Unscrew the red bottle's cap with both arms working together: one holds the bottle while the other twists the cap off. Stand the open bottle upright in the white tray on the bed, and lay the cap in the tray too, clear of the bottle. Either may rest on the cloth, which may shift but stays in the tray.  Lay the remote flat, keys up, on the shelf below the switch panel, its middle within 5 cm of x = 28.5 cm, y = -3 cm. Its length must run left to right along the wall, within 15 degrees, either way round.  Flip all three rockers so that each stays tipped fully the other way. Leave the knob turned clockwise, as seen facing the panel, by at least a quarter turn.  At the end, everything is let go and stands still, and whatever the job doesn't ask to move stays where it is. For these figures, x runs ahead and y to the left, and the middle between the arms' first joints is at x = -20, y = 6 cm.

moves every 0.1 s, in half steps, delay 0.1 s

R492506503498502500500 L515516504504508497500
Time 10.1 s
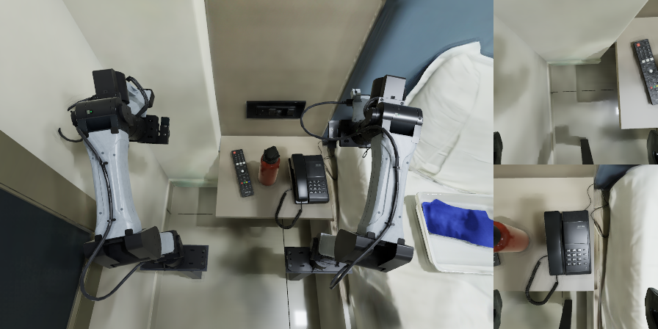C562 R570650350497591541600502503098 L435650353503588547600498496099

R485512506496504501500 L527534508507516493500
R475520510492508503500 L548550511516528488500
R468526515490512503500 L568556511522540485500
R462532519486518504500 L584562508525550480500
R457536522486522504500 L592568509527556478500
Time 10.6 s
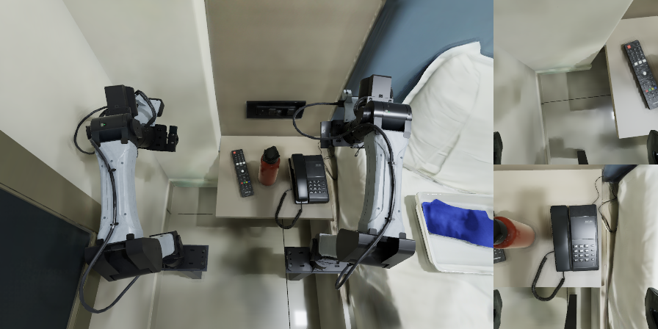C562 R563654351496594535600504502098 L441664356515583553598493483099

R451542527484526504500 L598576510529562476500
R447546528482528504500 L604580510529566474500
R446548530482530504500 L613584510530570471500
R444548530483532506500 L617586510534574469500
R442546530485532506500 L616586504532574469500
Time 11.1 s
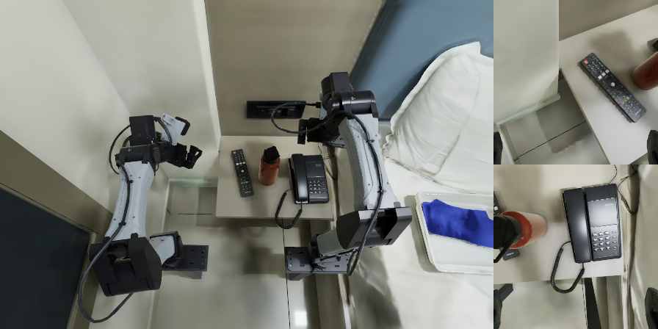C562 R552663356496598522600506492098 L456683361544569558586487450099

R440544533487532506500 L613588498528574470500
R440540535486530504500 L609584497526570472500
R441536537488530504500 L602580496524568472500
R441530539493528505500 L596574491522562473500
R442528534495526505500 L589570489520556473500
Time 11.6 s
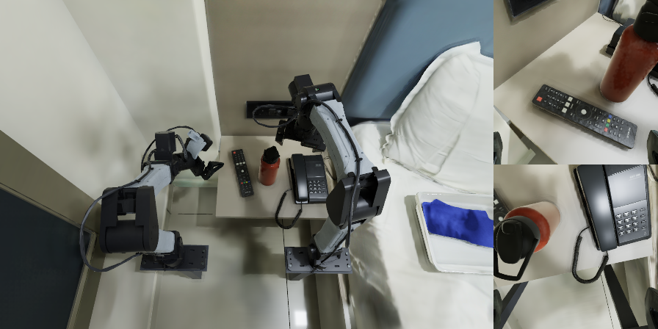C562 R539677362497600504597504476098 L476706367577547543553490416099

R442528534495524505500 L585564486516550473500
R441530537495524505500 L581564487514546474500
R443532536497522505500 L577562485511542474500
R444532534497520505500 L575562487507540475500
R452526529499516506500 L572556494507536475500
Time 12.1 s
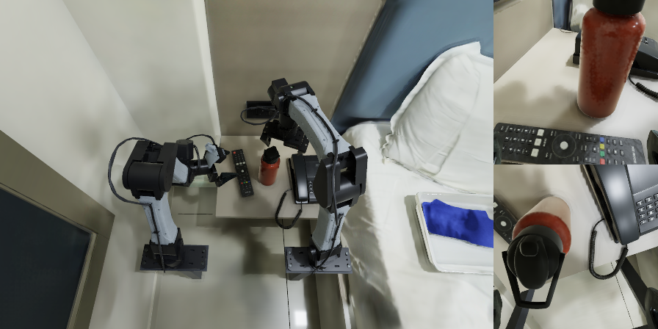C562 R530687366499600494594499465098 L491723367592531525528495404099

R456522528501514506500 L571550502508532473500
R463514525503512506500 L561542500503526475500
R467510523505510503500 L552540495493522479500
R475500520506508503500 L534518495492516487500
R478492519507504505500 L520504497493512491500
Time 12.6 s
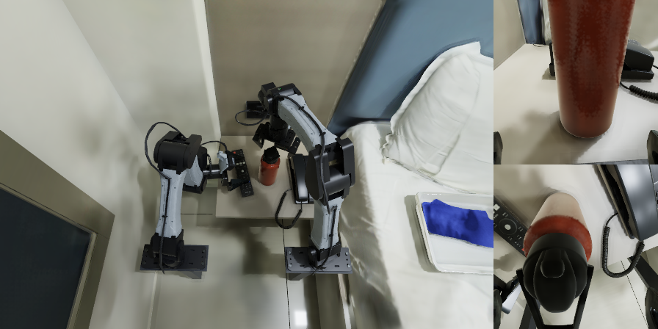C562 R525693368499600491591497459098 L501734368597517514515497401099

R483488521507504505500 L512492500499508494500
R485488520507502505500 L508492501501508496500
R484490518507502505500 L508496499501506496500
R486490516507502505500 L508494499504506497500
R488492512505502503500 L508498499502506498500
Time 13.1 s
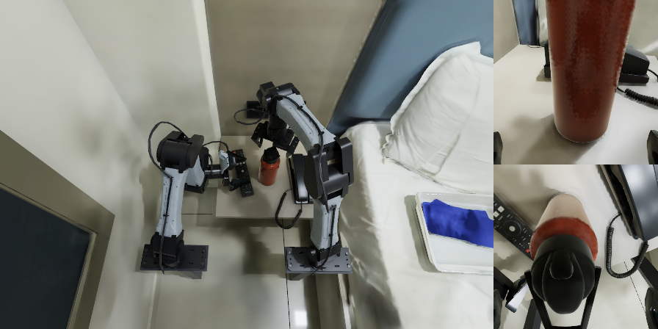C562 R524692369498600492591499458098 L502733368598515512513496401099

R491496507 L506498499
R494498503
hold
hold
hold
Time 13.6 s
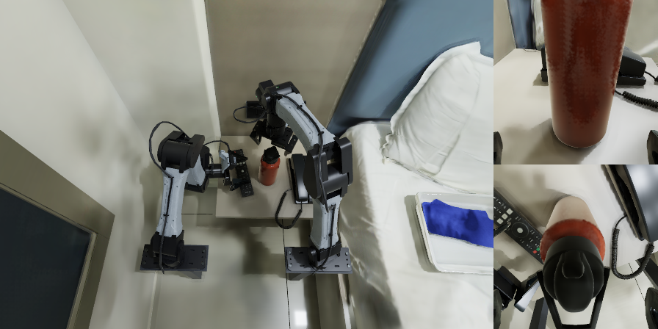C562 R523692370497600493591500458098 L503733368598515510511496401099

hold
hold
R498512498502496500487 L522502497
R497524496502492500487 L544506496
R500536488498490498491 L563510499
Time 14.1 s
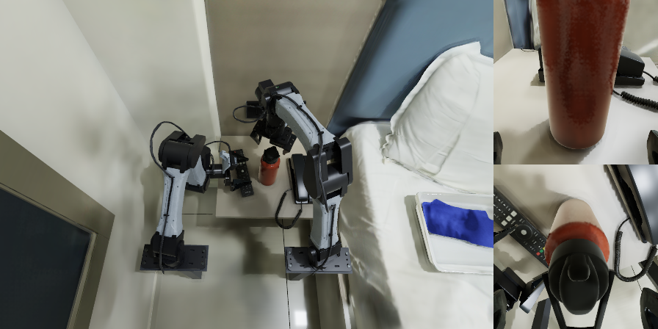C562 R522692371496600496591502458089 L505733367599514508509497400099

R507544479494492497500 L568512507496494501500
R509542481494492497500 L563514515496490503500
R509542481494494497500 L558514522496488503500
R509540481495494497500 L550512525498488500500
R509540481494496497500 L544510526500488500500
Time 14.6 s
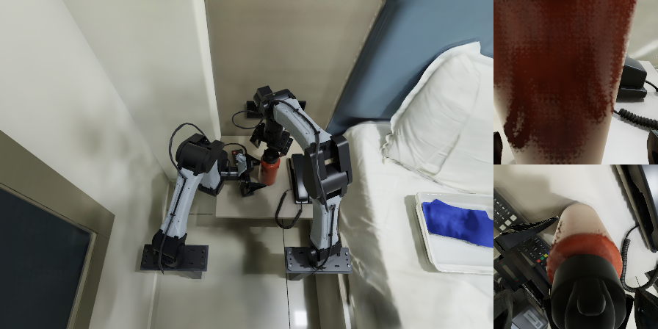C562 R522699372495600497592503460084 L519736366599515505506497400099

R511528478494496497500 L525506521498488500500
R509518481494496497500 L509500519500490500500
R509512481495496497500 L498496516500490500500
R510512482495496497500 L498496516502492500500
R510510482495496497500 L498496514502494500500
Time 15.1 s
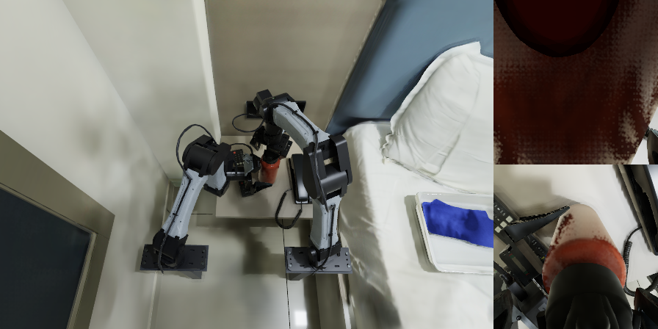C562 R522702371496600496592503460084 L524738367599515507508496400099

R510510482495496497500 L498496512502494500500
R508504487498496498460 L497496510502494500460
R505498493500496498460 L497498508502496500460
R502494498502498500460 L497500505500498500460
R502494498502500500460 L498500500500500500460
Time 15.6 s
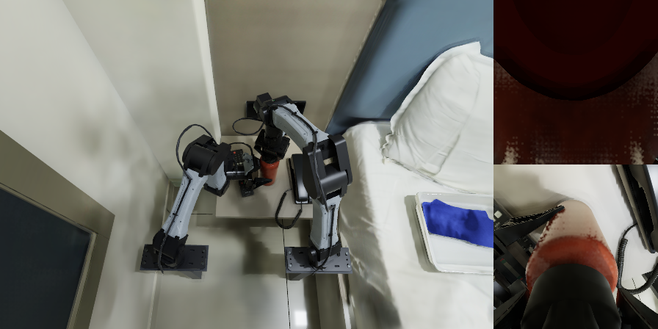C562 R523704369497600493592500462059 L524737369598515510511497401073

R502494498500500500460 L498498500500500500460
R502494498500500500460 L498498500500500500460
R502494500
R500494500
R500494500502480500490
R500494502502462500490
R500494500502426500490
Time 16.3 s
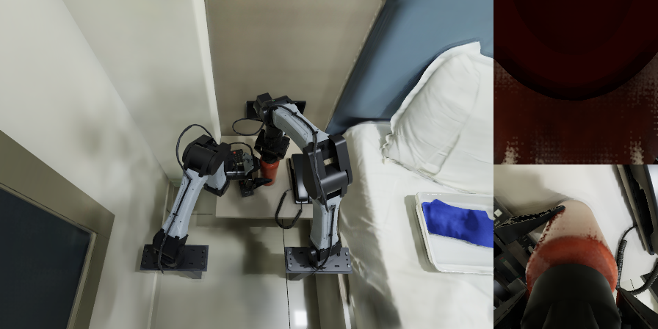C562 R523704369497600493594500466059 L524737369598515510511497401073

R500492500502400500490
R500492500502380500490
R502492502502370500490
R502492502502366500490
R502490502502364500490
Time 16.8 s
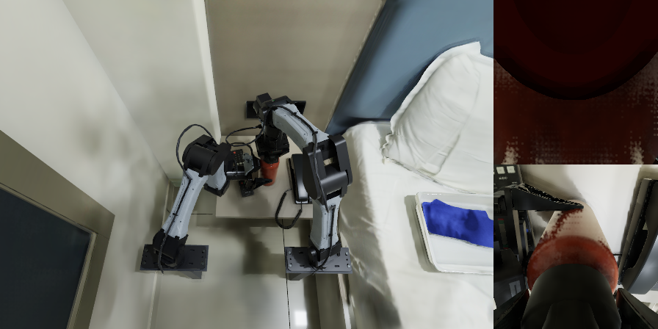C562 R522704368500600492594503535059 L524737368598515510510497401073

R502490502502362500490
R502490502502362500490
R505490503502362500490
R505492503500364500490
R505494503500376500490
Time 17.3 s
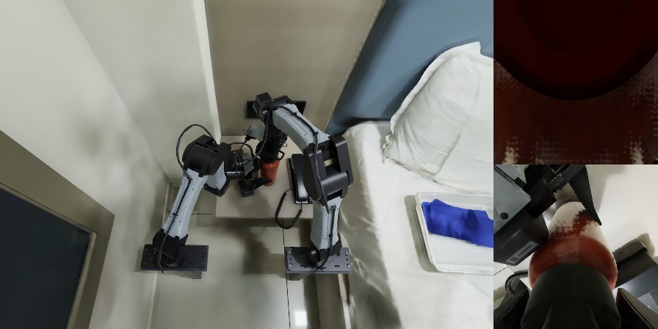C562 R523703367504600494535504593059 L524737369598515510510497401073

R505494503500386500490
R505482503500422500490
R505472505500454498490
R505456507500478500490
R503448510502492500490
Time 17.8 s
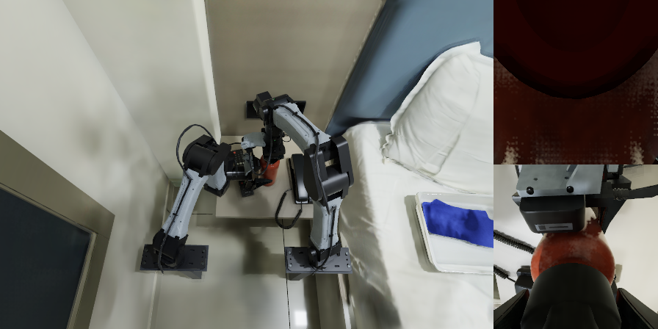C562 R524700367507600495488505599059 L524737368598515509510497401073

R502462512
R497476519506500503490
R498484516
R498486514
R498486514
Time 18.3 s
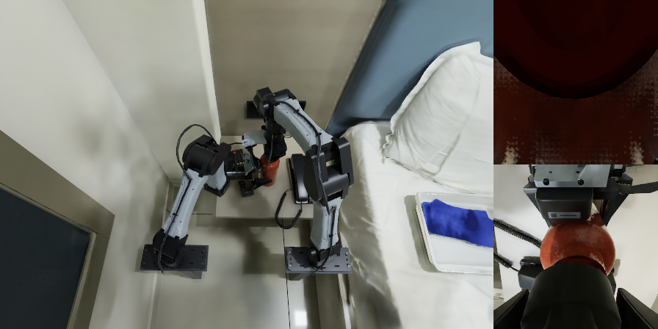C562 R524697366507600495486506599059 L524737368598515509510496401073

R498486514
R500488512
R501494508
hold
hold
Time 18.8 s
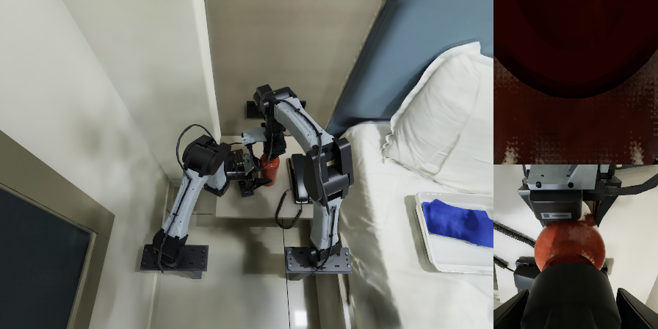C562 R524695368506600497486504599059 L524737368598515509510496401073

hold
hold
R516484496502510502490 L500500500500500500526
R529468492509520505490 L500500500500500500526
R558438482517540508490 L500500500500500500522
R578418469522556511490
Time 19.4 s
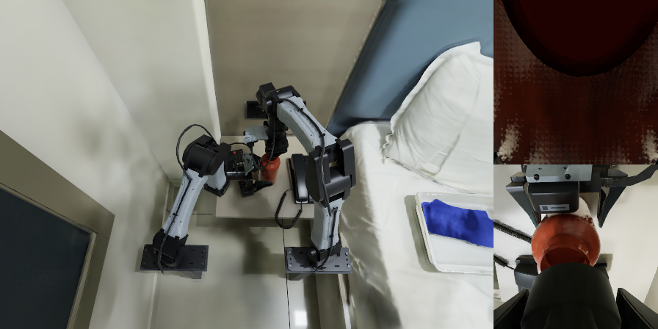C562 R526692368505600499491501600059 L524737368598515509510496401098

R601422459524572513490 L484496498
R613438456522582513490 L469492496
R619464453516590512490 L447486495
R617480457514592512490 L436480493
R615494456512594512490 L428474488502498502500
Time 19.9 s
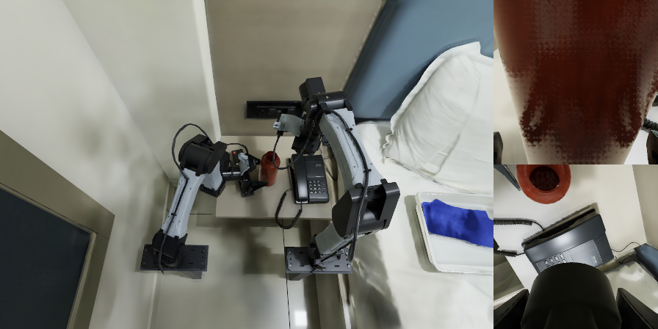C562 R551673358501598520543482588059 L516737368598517512514493401098

R613498454512594512490 L423470483501494504500
R608500448512594512490 L427458482496480513500
R606500449512594512490 L431454483491468519500
R601502445514594512490 L442452492489458526500
R601504443516594512490 L446458504490452528500
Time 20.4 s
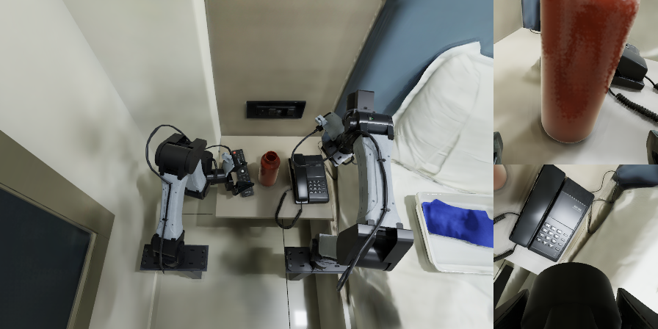C562 R571669349508596528584478550059 L503730363594527522527484405098

R597506440516594512490 L449466509488448530500
R594506438516594510490 L449470511484446531500
R590508437516594510490 L447470511484444529500
R588510435516594510490 L451468509484444529500
R585510431518594510490 L449470507482442529500
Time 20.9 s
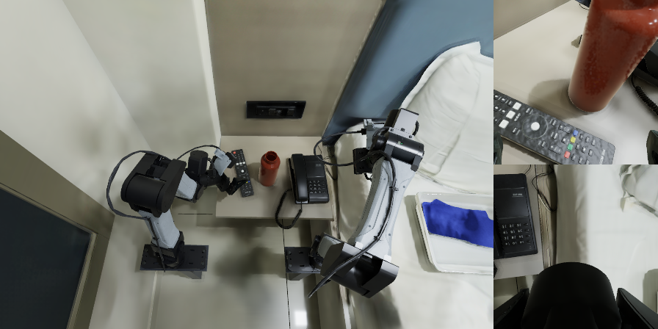C562 R592665336525591532596480483059 L492721360572552545562480424098

R585510429519594507490 L445470508480440531500
R582512426519594507490 L443464512480438531500
R580514424519594507490 L445450522486436532500
R578516420519594507490 L446434530490434532500
R577516416519594505490 L441432528490434530500
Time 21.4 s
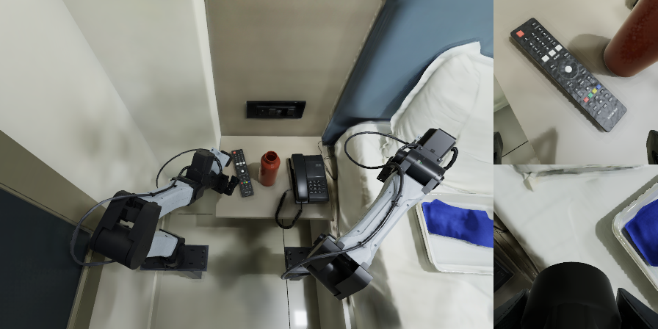C562 R608662322541588525569488428059 L481716354538577550588486454098

R573516415519592505490 L448440530493440525500
R569518414519590503490 L458446530499450520500
R558520427517576504490 L478460527504466512500
R550522440513564504490 L491472525507480505500
R531524465509542505490 L499482520506490503500
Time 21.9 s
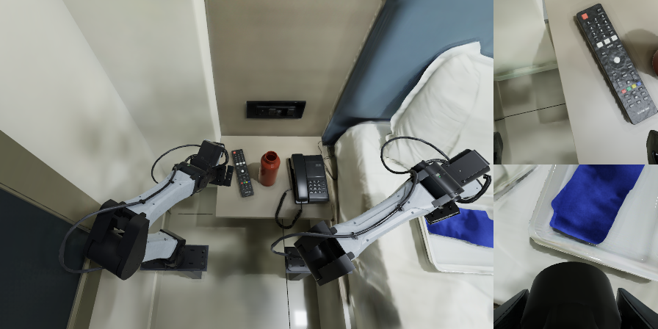C562 R620661308551585512526497404059 L474709355514585552598496479098

R520522483505526505490 L502486516504496501500
R511518492503514504490 L506486515
R511518494501510504490 L508486515
R510518497499508504490 L506490511
R510518497499506504490 L503498506
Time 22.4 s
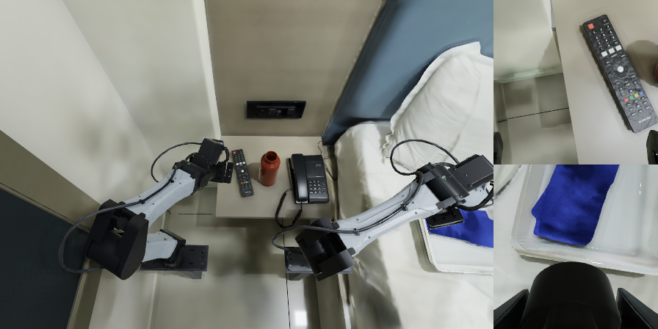C562 R623662306551585508514501401059 L474707357512583554598497482098

R508516497498506502490 L502504502
R504512497
R500512498
R500510498
R500506500
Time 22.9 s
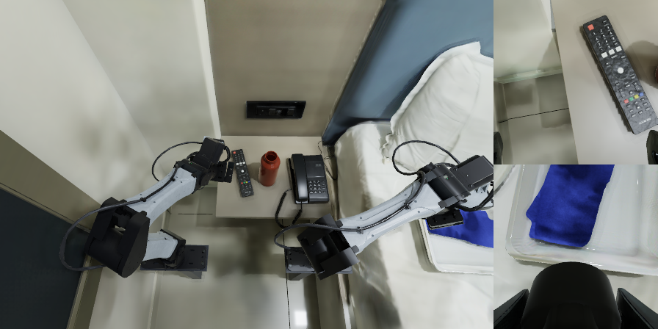C562 R624664305551586506511501401059 L474707357512584554598498482098

hold
hold
hold
R521512503499496506490
R543522504498494512490
R577536505497490523490
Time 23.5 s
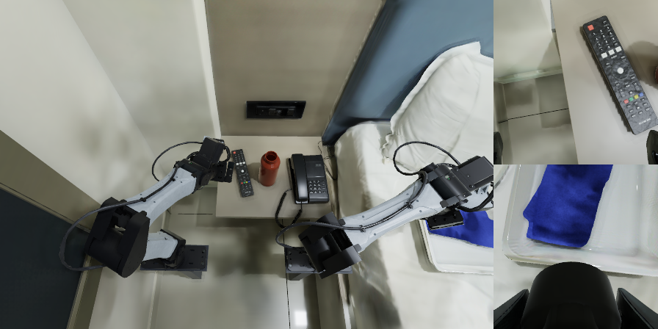C562 R627667304547588504510499400059 L474707357512584554598498482098

R601532512499486524490
R616524520503482522490
R618524522505478522490
R612524521505478523490
R606526519505480523490
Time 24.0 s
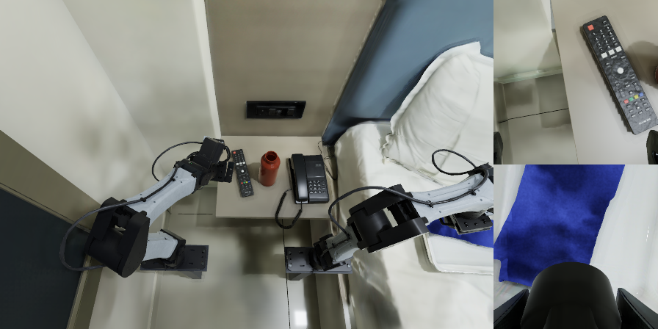C562 R650678305526596501514497401059 L474707357512584554598498482098

R596532521505482523490
R588536520503484524490
R569548519504486526490
R557558518504490526490
R534552513504492518490
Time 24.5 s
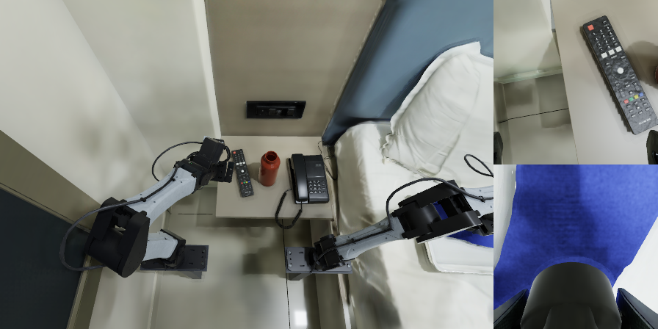C562 R667691307504600499520499402059 L474707357512584554598498482098

R520540511505494509490
R509512509506496503490
R507498509508496501490
R507496509508496499490
R507496509508496499490
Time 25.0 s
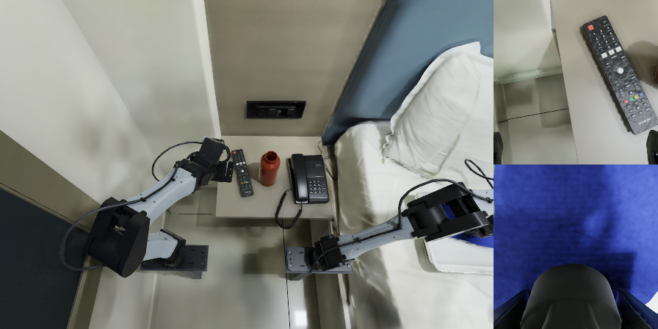C562 R669697307499600499521499402059 L474707357512584554598498482098

R507496509508496499490
R507496509508498499490
R507496507506498499490
R507496505
R503496504
hold
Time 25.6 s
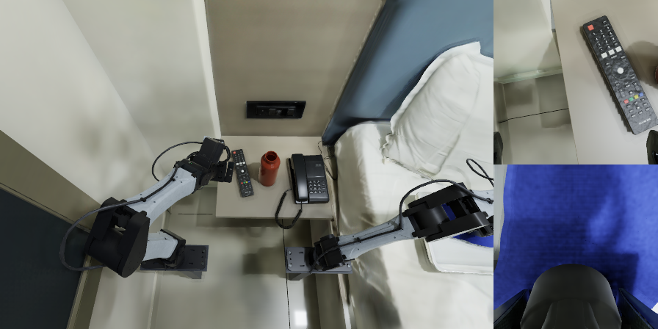C562 R670696308499600502522502403059 L474707357512584554598498482098

hold
hold
R500498498500500500518
R500498498500500500518
R500498498500500500515
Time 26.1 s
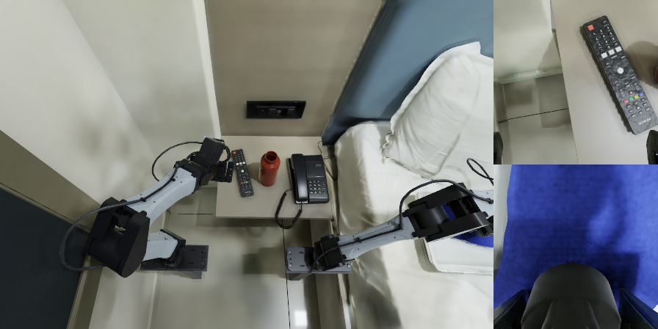C562 R670696308500600502522502403075 L474707357512584554598498482098

hold
hold
hold
R498480498499500496500
R496460499501500492500
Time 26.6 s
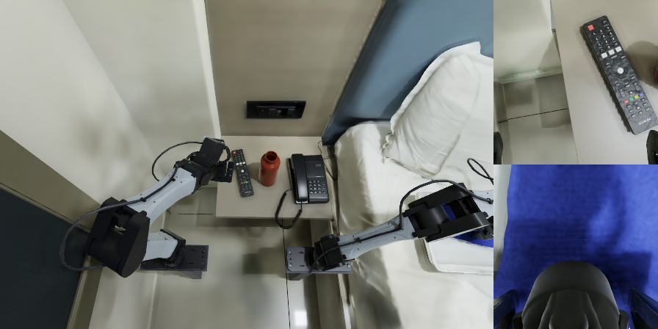C562 R670696308500600502523502403075 L474707357512584554598498482098

R490424501504498483500
R484388502505498475500
R460372520508490469500
R439374539509482466500
R405412560511470474508
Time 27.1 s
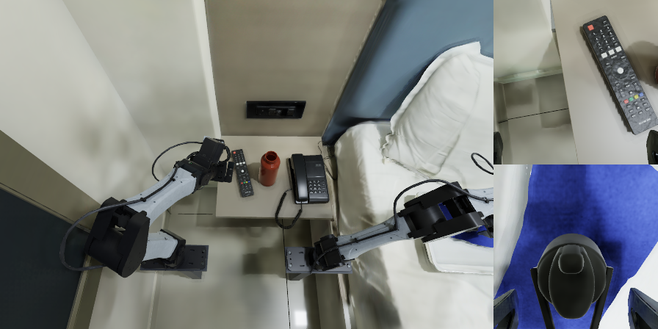C562 R665681308511599505525502403075 L474707357512584554598498482098

R382456583508460485508
R366482594507454491508
R358488597509452491505
R351484592510450488506
R349482586512450486500
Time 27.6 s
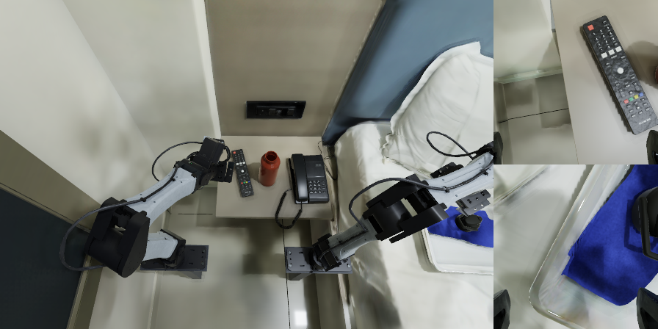C562 R640675326517597514553503415089 L474707357512584554598498482098

R345490576514448486506
R342500569514446488500
R338510557517442490500
R336516551519440491500
R334524538521438493500
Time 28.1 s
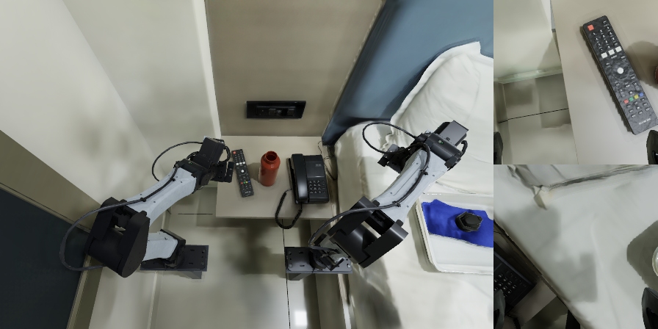C562 R608674340518593532582504442094 L474707357512584554598498482098

R331530530521436493500
R331540516522434495500
R331546508523432495500
R337552501524432497500
R338556499522434497500
